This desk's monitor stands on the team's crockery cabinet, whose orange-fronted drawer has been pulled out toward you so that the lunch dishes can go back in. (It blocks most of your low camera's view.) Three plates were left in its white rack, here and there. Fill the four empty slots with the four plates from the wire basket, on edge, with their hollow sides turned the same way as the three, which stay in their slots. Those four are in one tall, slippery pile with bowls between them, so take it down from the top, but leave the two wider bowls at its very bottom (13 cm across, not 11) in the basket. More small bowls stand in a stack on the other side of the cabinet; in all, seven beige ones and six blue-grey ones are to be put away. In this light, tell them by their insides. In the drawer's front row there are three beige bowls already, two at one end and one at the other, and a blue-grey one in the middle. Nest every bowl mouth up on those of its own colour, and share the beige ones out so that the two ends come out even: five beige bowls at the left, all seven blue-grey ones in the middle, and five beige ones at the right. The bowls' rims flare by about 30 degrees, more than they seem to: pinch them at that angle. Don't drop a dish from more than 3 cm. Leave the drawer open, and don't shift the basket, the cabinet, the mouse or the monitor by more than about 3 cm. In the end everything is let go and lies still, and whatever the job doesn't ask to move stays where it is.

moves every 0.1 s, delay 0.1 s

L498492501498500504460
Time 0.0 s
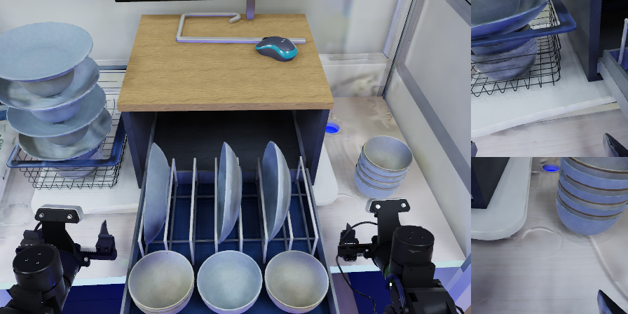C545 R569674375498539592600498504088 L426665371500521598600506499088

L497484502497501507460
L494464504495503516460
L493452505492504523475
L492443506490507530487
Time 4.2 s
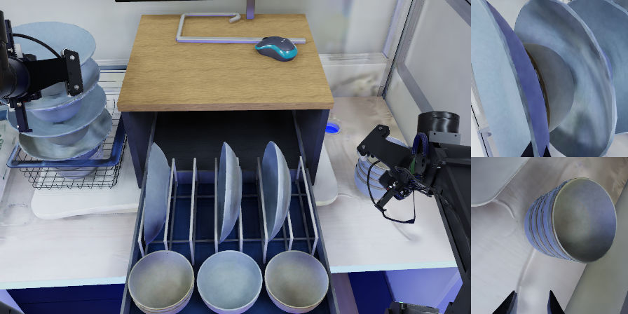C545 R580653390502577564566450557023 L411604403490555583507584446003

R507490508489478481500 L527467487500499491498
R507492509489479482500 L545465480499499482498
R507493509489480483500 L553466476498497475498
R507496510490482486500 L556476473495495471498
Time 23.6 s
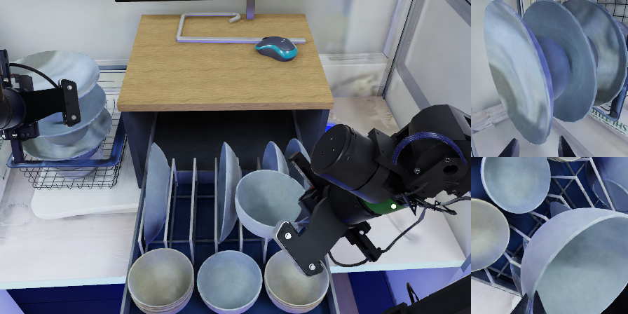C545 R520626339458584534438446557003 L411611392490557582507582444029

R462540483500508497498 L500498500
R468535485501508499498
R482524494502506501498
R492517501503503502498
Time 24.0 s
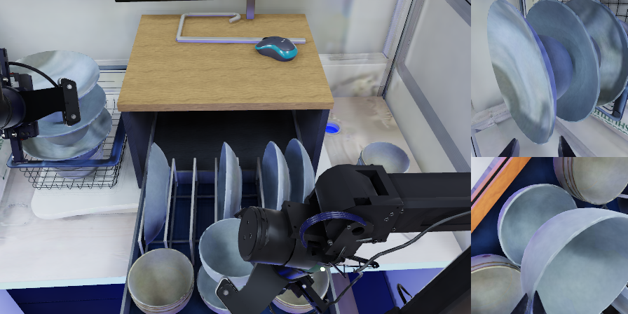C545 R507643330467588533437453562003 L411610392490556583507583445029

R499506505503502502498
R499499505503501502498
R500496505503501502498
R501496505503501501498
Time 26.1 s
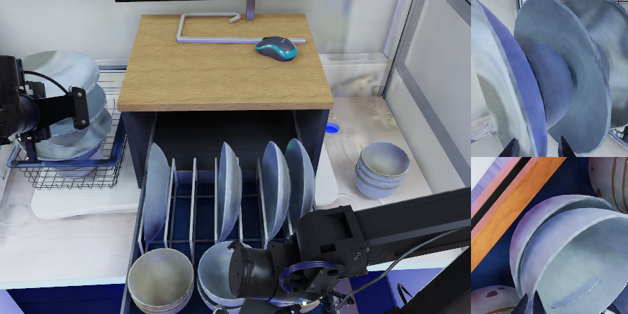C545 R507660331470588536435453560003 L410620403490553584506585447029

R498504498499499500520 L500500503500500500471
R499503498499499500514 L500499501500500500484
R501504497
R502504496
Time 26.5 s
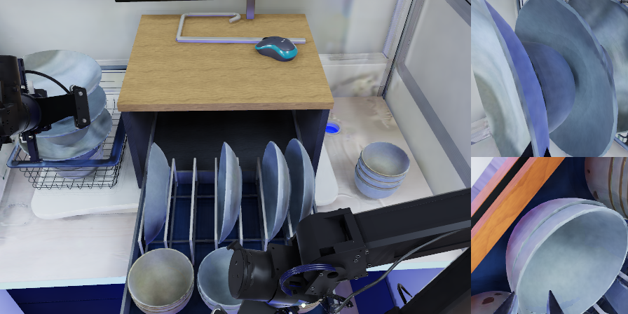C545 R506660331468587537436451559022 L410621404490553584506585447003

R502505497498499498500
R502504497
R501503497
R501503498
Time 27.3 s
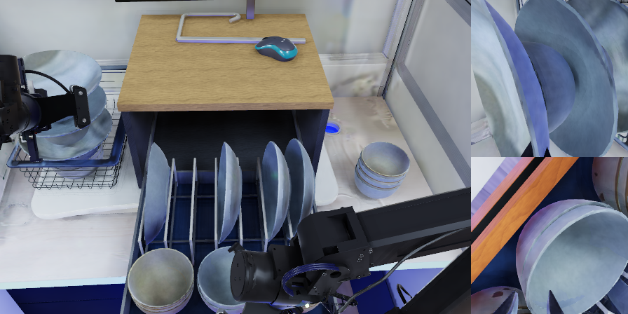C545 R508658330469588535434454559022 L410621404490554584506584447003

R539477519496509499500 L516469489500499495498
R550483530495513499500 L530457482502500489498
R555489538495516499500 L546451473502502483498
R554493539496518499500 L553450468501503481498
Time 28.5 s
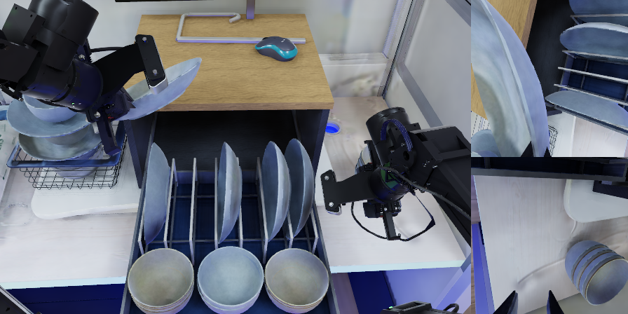C545 R563651373498590543496457590022 L464595369539572557534546418003

R545508552506513500500 L540484477474483468498
R544509553506511499500 L534485482473478468498
R536512546505507499500 L527483488475474469498
R529513540505504499500 L524479492476472468498
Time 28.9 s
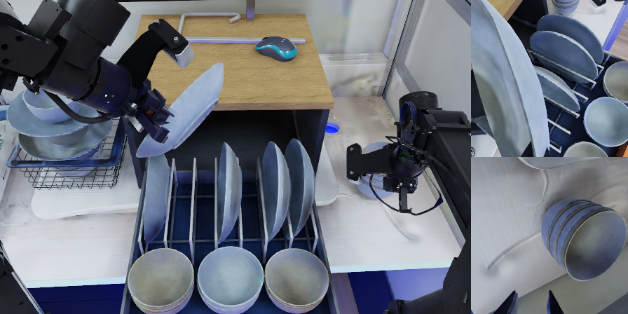C545 R582657394508588546513453588022 L479593359555573542564496423003

R516512527504502500500 L527469497483470466498
R507510519504500500500 L531462499488469466498
R500505510 L537467503494472469498
R500502505 L541477508497475473498
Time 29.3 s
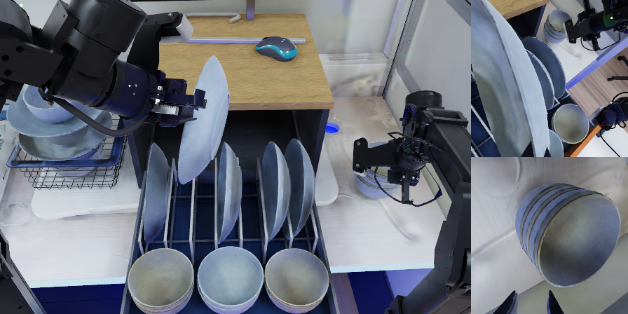C545 R586662401509587548513451586022 L490586356562561549578460451003

R500498503 L540497510500482483498
R499498502 L537510510502487490498
R499498502 L528521512503492497498
R499499502 L522523514503495501498
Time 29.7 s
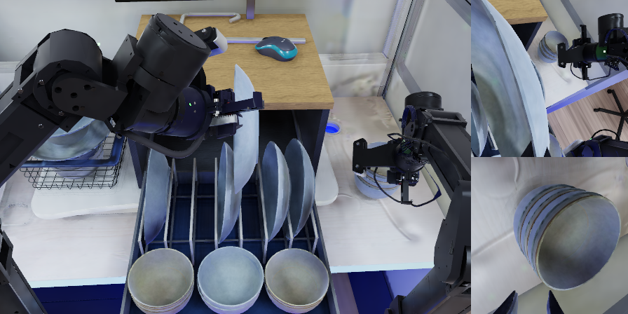C545 R586662401509587548513451586022 L504596358558560555581454464003

R500499502 L515515513504496501498
L510507512505496499498
L505495510505497497498
L502487509505497495498
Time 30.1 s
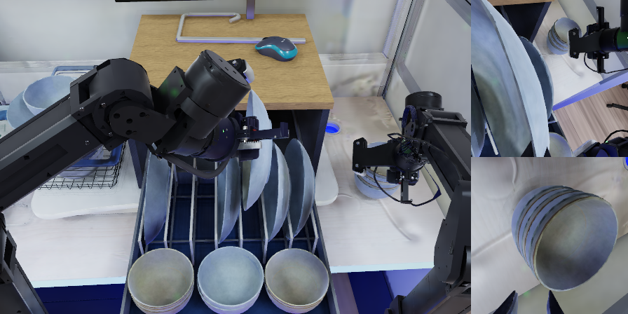C545 R586662401508587549513450586022 L508605359554564555584460465003

L500484508505497495498
L500484507505497495498
L500485507505497495498
L500486507504497495498
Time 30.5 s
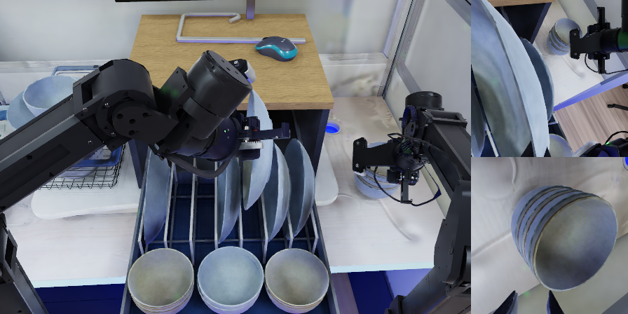C545 R586662401508587549513450586022 L508605360554563556584460464003

L500488505504497496498
L499491503502498497498
L499495501
L500498500
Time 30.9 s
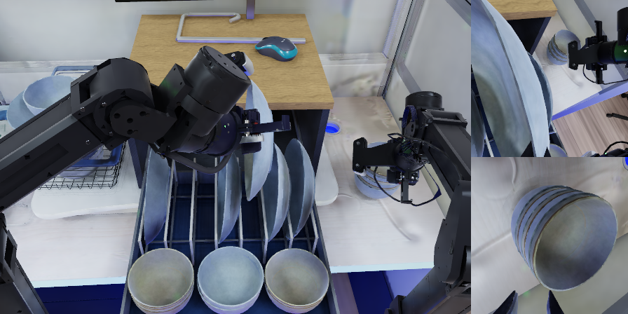C545 R586662401508587549513450586022 L508602362554560559584458465003

hold
hold
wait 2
R501506504 L499508502500500499498
R502513507501500501500 L497516505500500497498
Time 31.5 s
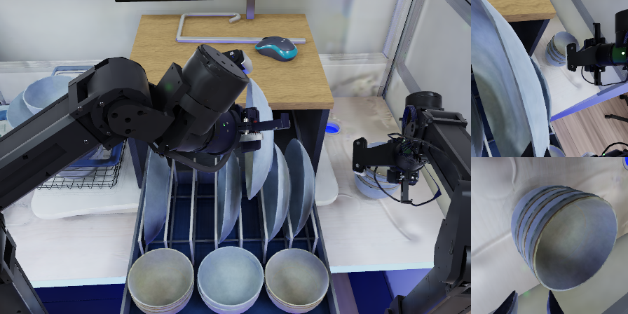C545 R586662402508587549513450586022 L508602362555559559584457465003

R503519511502500501500 L497531508500500495498
R504521513503500501500 L499540510500501492498
R503517512 L501541508500501491498
R502512509 L501537506501501491498
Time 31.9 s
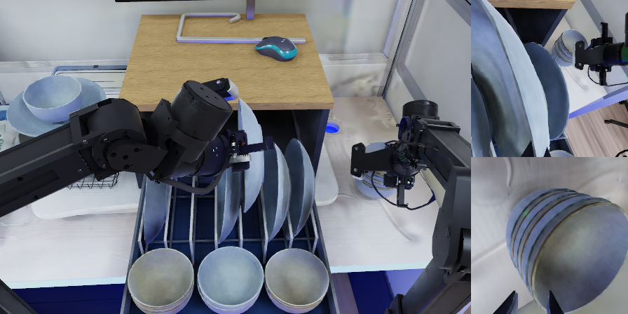C545 R587670406507586551514449585022 L504619365556556561582453468003

R501507507501500500487 L499530503501502490498
R500506504501500500487 L497528501501503490498
R499503502501500500493 L499525500501503493498
L500525500501502496498
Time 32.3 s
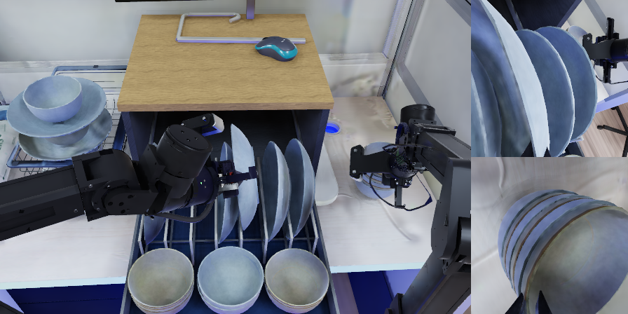C545 R588672408507585552514448584009 L502631366561550561577446467003

R499501500500500500492 L504521501500501500498
R499501500499500500492 L507517500500501503498
L508513501500501505498
L507512501500501506498
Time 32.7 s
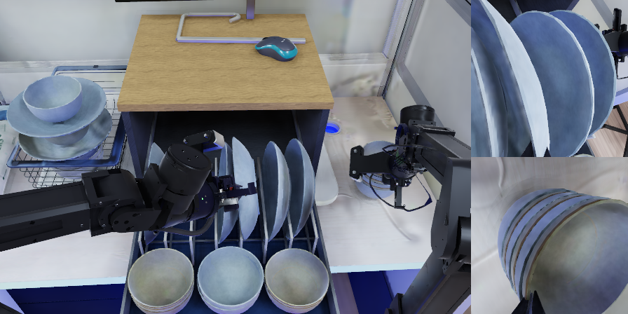C545 R588672408508585552514448584002 L503638366561551561578447466003

R499493499 L505507500500501504517
R499486499 L503501500500501501517
R498470498 L502501498499502501512
R497456498 L500513494496503505500
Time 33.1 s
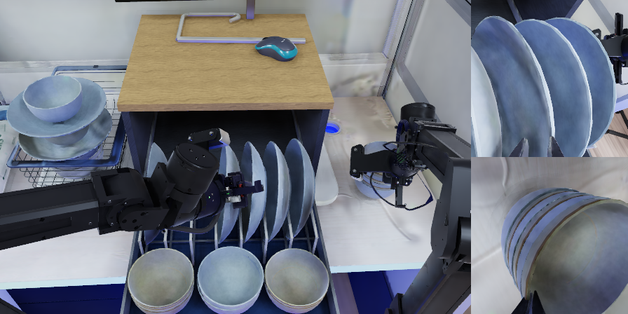C545 R587669406507587549514450586002 L505636368560548564578448466018

R491449493503497499499 L494511489496503505500
R487452485501495499499 L489508484496503505500
R478454475500487499499 L482496480497503505500
R472453470500481499499 L476490479497502507500
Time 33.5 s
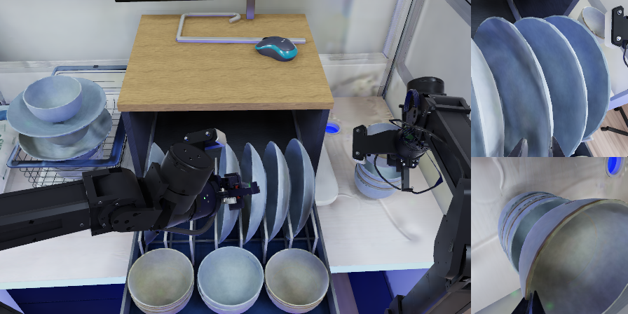C545 R583651402504586551508449586002 L502634364560550562578449465018

R467452467502477498499 L466483490499505516500
R466454466503475498499 L458480501500509524500
R466457464505474499499 L452484513500513533500
R466458464506474499499 L451490517499516537500
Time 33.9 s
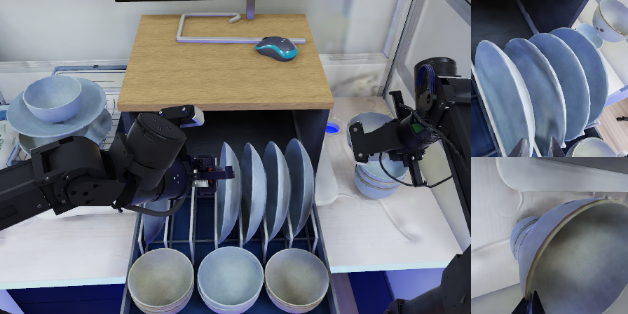C545 R572636390492585553485447583002 L490621365554557562584462461018

R464459463508474500499 L451494522498517538500
R464460462509475501499 L450494523498518537500
R463463460510476502499 L450493525498519535500
R462465459510476503499 L450493527499520533500
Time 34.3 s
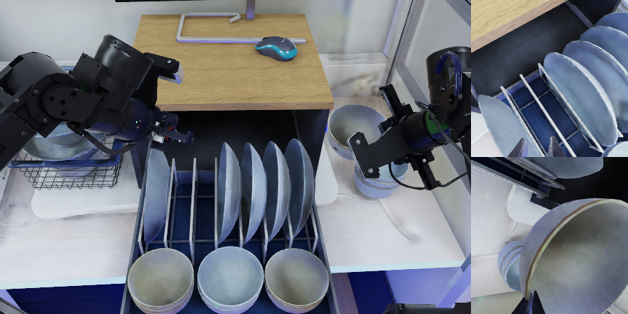C545 R560621376475579555461439569002 L471612377535574558586500448018

R463474455506474503499 L450494528500520530500
R464483452502473502499 L451494529502520528500
R470501451496473499499 L450496528503520527500
R476514452493475496499 L449498527504520527500
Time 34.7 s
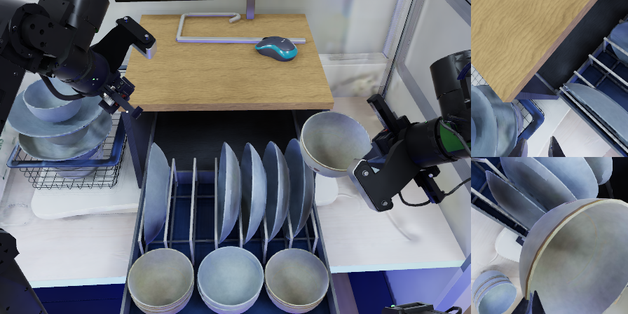C545 R547613357455575548442435549002 L450604391517579559569533436018

R484533457492479493499 L447505522501521527500
R489545463494483493499 L446511517498522528500
R491551474496492494499 L447522511492522527500
R489550483498499496499 L448529508489522525500
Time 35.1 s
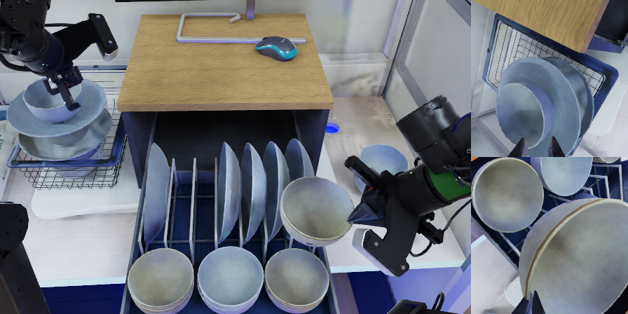C545 R542627339452584525423446534002 L426603401500579562538557427018

R488541492498509498499 L459534507486518517500
R488533496498514500499 L470534509486514510500
R492521501500512503499 L488531508489509503500
R495514504501508503499 L500527506493505498500
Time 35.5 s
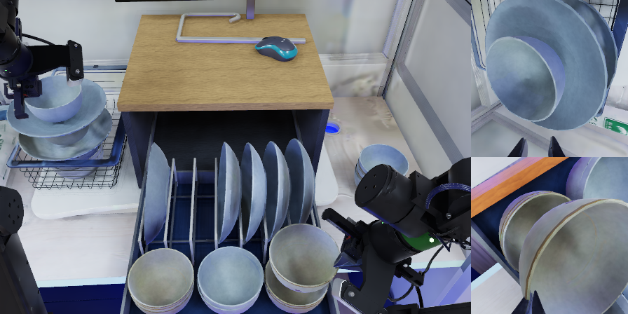C545 R538645333458588522422453540002 L408613405490585551511552415018

R497505505502504503499 L506517502496503496500
R496500505502502502499 L507508498497502496500
R497497505502502502499 L507505495497502496500
R497497504502502502499 L506507495496502496500
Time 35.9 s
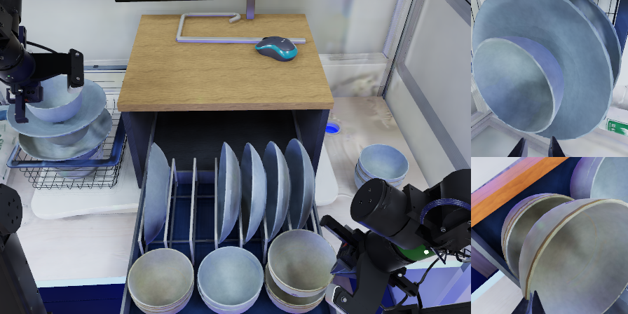C545 R538647333457588523423452542002 L408616407491585551510552415018

R497497504502501502499 L506507495496502496500
R498497504502501502499 L506507495496501496500
R498498503 L504507495496501498500
R499499502 L502505497
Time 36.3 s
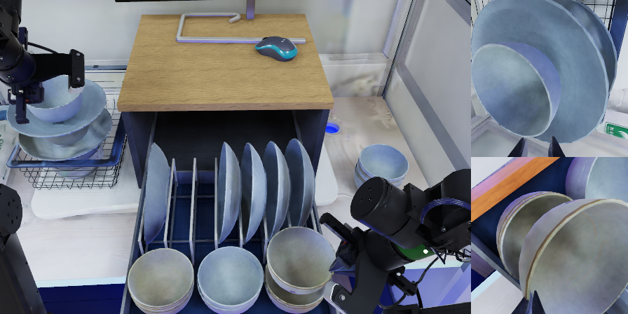C545 R538647334456587524424450542002 L409617406493586550510551414018

L502503499
hold
hold
hold
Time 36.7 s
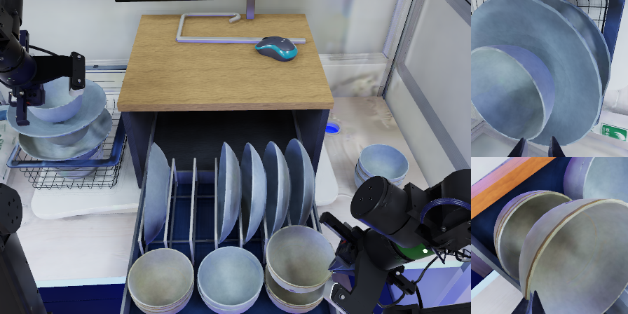C545 R537647334456586524425450542002 L409618406494587548510549413018

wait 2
R500505499499503500499 L499506504501500500500
R500511499497505500499 L499513507
R501521500495508500499 L499517512503500500500
R500527500495509500499 L498516514505500501500
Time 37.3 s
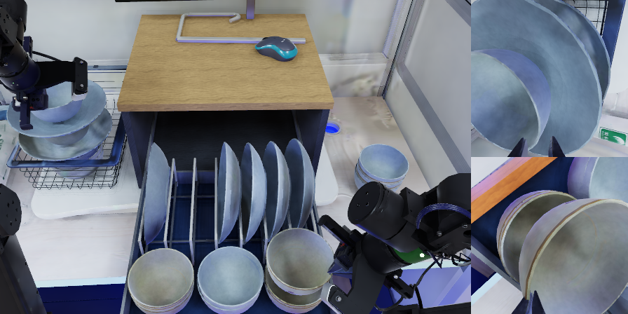C545 R538650334458587525426451546002 L409622407494588547510548413018

R499525499496506501499 L498512513504500501500
R498519499497504502499 L498507511503500501500
R498513499498502502499 L499504507502500501490
R498511499 L499504505502500501490
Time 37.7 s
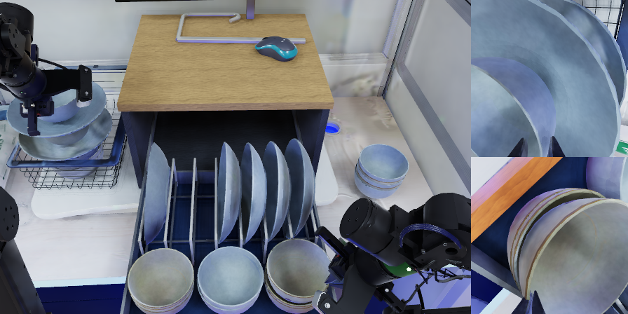C545 R538659335460588525429453553002 L409627411494587550510550414016

R498506499499500501521 L498502503501500501495
R499502499499500500521 L498499501
R500501498499500500514 L499498500
R502502497 L499498500
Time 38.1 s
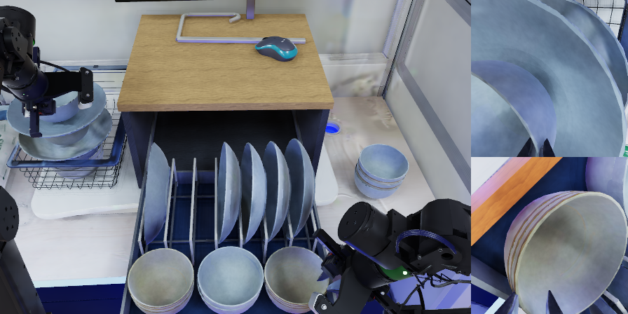C545 R537660335458587525431451553022 L409629412494587550510550414007

R503502497 L499498500
R503503497 L499498500
R503503498 L499498500
R503502498 L498498500501500500493
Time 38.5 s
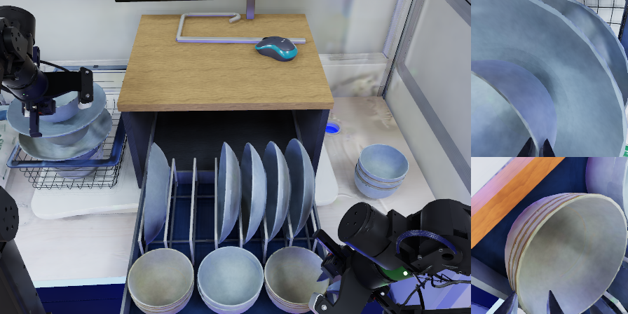C545 R537661335458587525431451553022 L409629412494586550510550414007

R502502499 L499499501501500500493
hold
hold
hold
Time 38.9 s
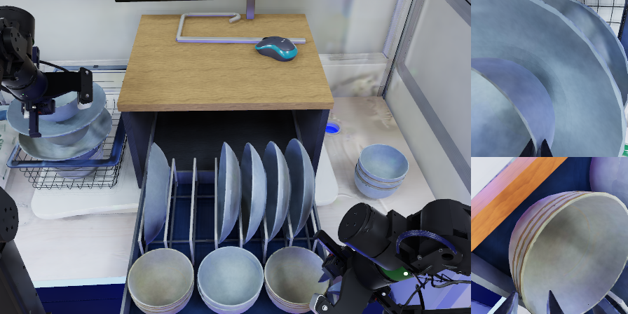C545 R537661334459588525430452554022 L409629412494586550510551414005

R503492497
R507484495
R516478505500508497500 L500490500
R525478515500516494500 L501481499
R533485530500526492500 L504468496
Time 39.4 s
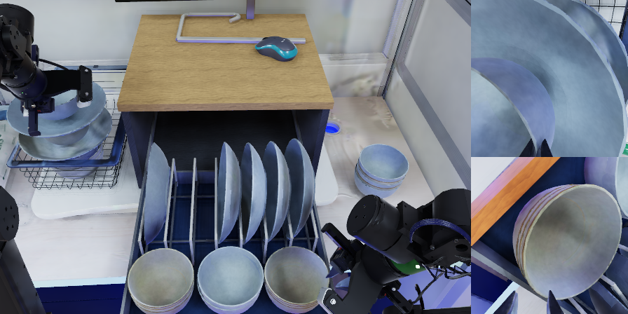C545 R542654336463589527435455561022 L409625412493586551510552415005

R537492539500532491500 L506462493
R538498546501533493500 L517468479500503500496
R537500549502532495500 L527479466500506500496
R537500555504529498500 L540485453500512499496
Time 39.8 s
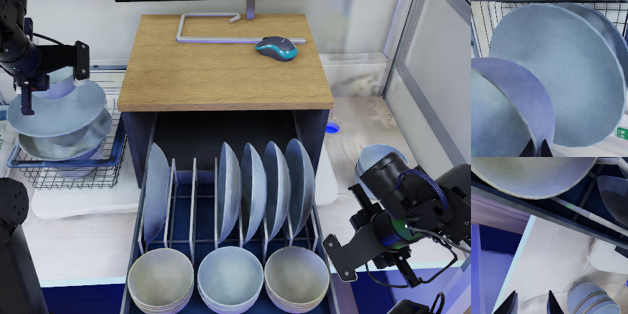C545 R557653353490592538466460585022 L415612406495585553506553415005

R537501559505527500500 L547486448501515499496
R539502562507523501500 L550491445501518499496
R540503564507520502500 L550496446500520500496
R540505565508517503500 L548501447500521500496
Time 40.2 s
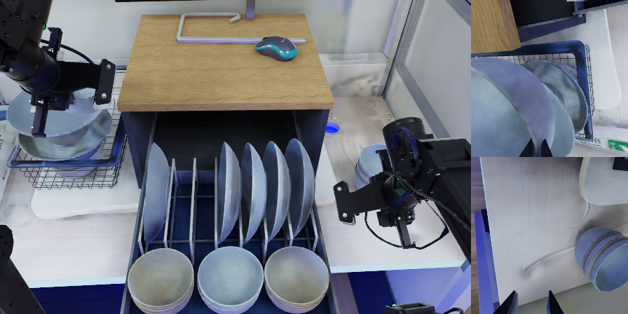C545 R572656375504591542498458591022 L435608386510584554485555418005

R539506565509515503500 L548503447501521500496
R533509557508510502500 L548506448501521500496
R527511550507507501500 L548509450502521499496
R515512534505503501500 L547518452500518500496
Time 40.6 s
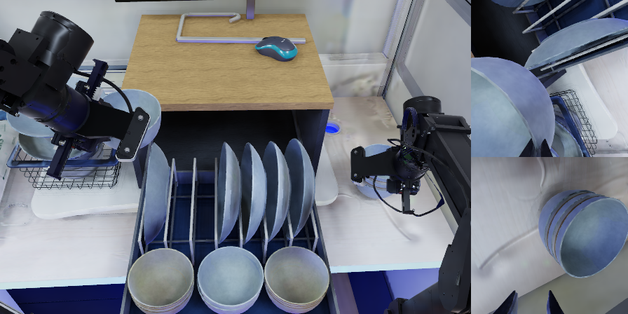C545 R584661394508589546512454588022 L453609367524583550462555426005

R507511522504501500500 L546524454499516500496
R502504511503500500500 L544532457498511501496
R501501505 L543536458498509502496
R500498502 L541539460498505502496
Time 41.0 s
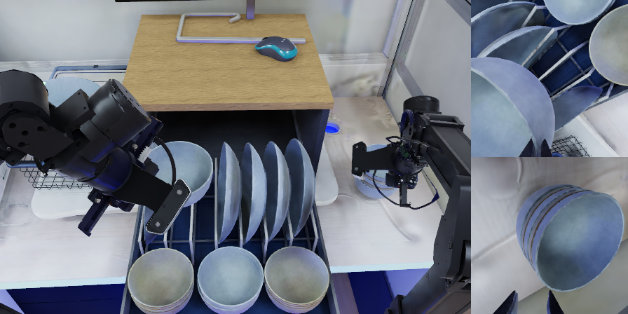C545 R586665401509587548514452586022 L471620347534585539444552436005

R500498502 L540541462498503501496
R500498502 L535538469
R500498502 L530534475501498499496
R500498501 L518525489502497499496
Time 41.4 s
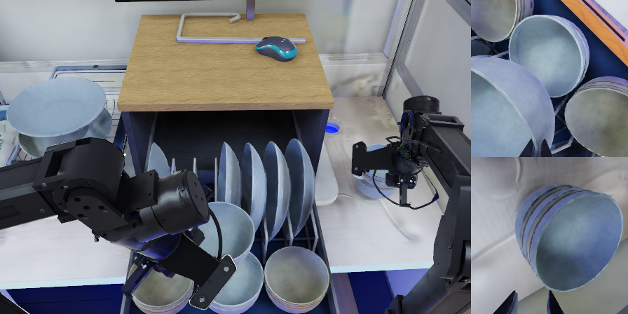C545 R586665402509587548514451586022 L485637332534588533437547438005

L508519498502497499496
L502508504503498499496
L501501504503498499496
L501498504503498499496
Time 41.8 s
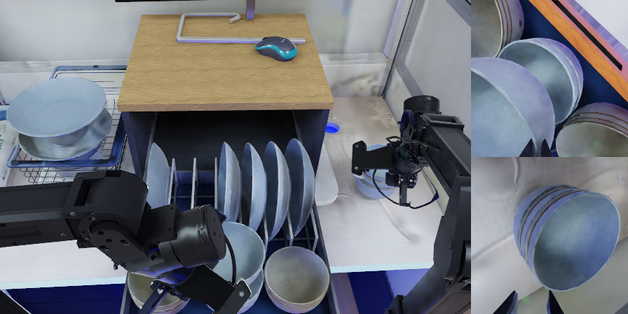C545 R586664402509587549514451586022 L489644330534588533438547438005

L500499504
L500499504
L500499504
L500499503
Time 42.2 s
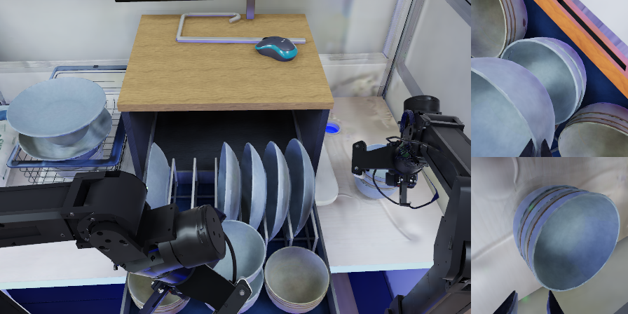C545 R586664402509587549514451586022 L489643330534587534439549438005

hold
hold
hold
hold
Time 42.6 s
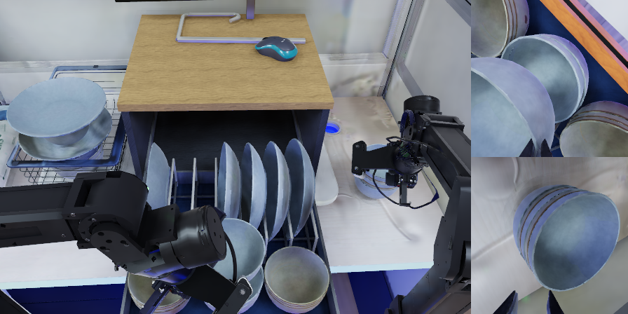C545 R586664402509587549514451586022 L489643331534587536439549438005

hold
R500507504 L501506500499500500496
R500513507502500500500 L502513500498501501496
R501519511 L503525500497501501496
R501520513503500500500 L503531498496501501496
R501516512 L503528497497501500496
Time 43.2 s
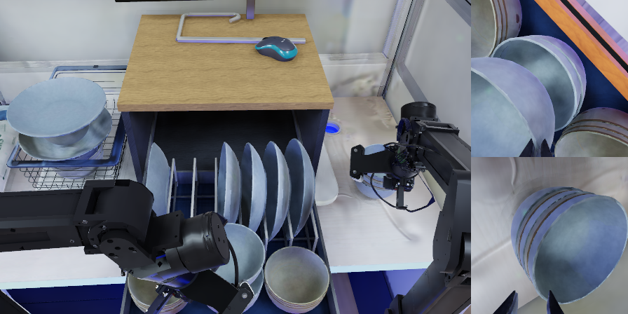C545 R587670404509586550514449585022 L489649331532588535439547437005

R501512510 L503522498497501499496
R500508507501499500487 L502516498
R499507505500499500487 L502513498
R499504503500499500493 L501507498499501499518
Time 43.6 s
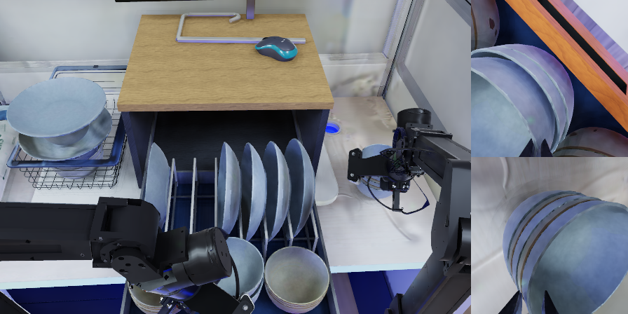C545 R587674407509585552514448584009 L489658331532589533439546436005

R499502502 L501503498499501499518
L500502498499501500513
L498504497
L498504497
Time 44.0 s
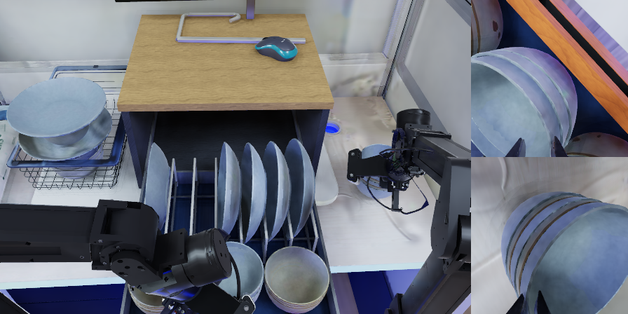C545 R587674408509585552514447584008 L490658332534588534440548436021

L498504497
L498504497
R500500500499500499492 L498503497
R500500500500500499492 L499502498
L499502498
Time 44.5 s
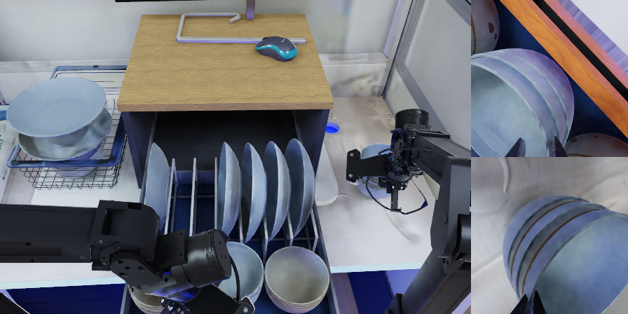C545 R586675408508585552513448584003 L490658331533588533439547436021

R503499499
R502499499
hold
L497492498
L494484495
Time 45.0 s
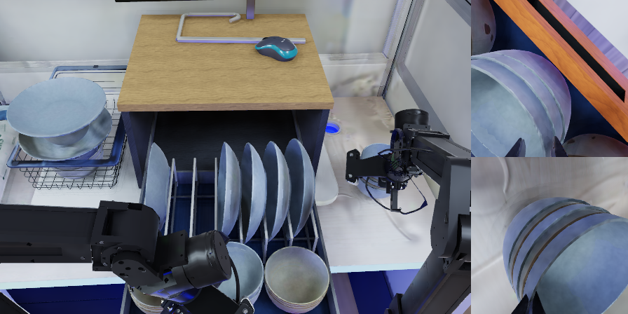C545 R586675408508585552513448584003 L489659330532589532438546436021

R501491499 L483472502500498499509
R500482499 L473466510502495498509
R498464497 L458466525504489498505
R495450498 L449469538505485498500
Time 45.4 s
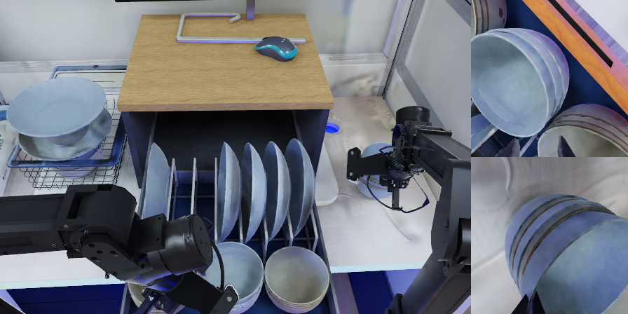C545 R587671406509586550514449585003 L483649332534588534441547435029

R484442488501497501499 L444472546507482497500
R475444476500495501499 L445475546508481497500
R468447464499492501499 L445478546510479497500
R464448460500489501499 L446479546511478497500
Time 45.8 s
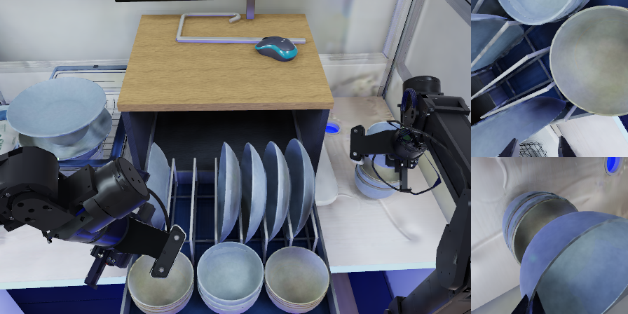C545 R580648398507586551509448585003 L458637349526583550464556425029

R462449456502486501499 L447478547512478496500
R462451455503485500499 L450478546513478496500
R460453455505482500499 L451478546515479497500
R459455455507480501499 L450478547516480498500
